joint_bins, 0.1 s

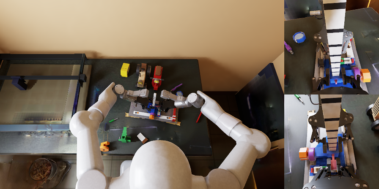R joints 65 43 -92 -77 50 9 40, 474 -56 64, 12 74 -66, 98 -17 -1, 12. L joints -73 14 119 -37 -76 -24 -63, 481 -13 66, -15 -85 -50, -99 17 0, 26. Camera 36 52 1191, 42 0 -91, 0 -100 0

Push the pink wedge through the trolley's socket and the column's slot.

128 129 128 128 128 127 129 0 128 128 128 129 128 128 127 0
